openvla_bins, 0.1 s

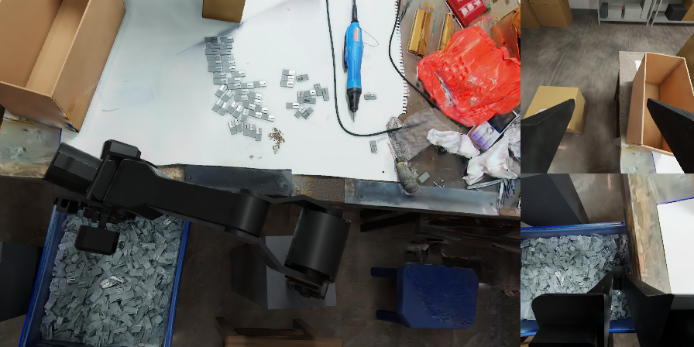R -288 49 736, -51 13 85, 17 -95 26, 9. L -483 -217 493, -14 -61 78, 98 3 19, 85. Camera 803, 18 -22 -96

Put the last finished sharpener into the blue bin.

127 132 127 129 129 127 7 128 128 128 128 128 128 253
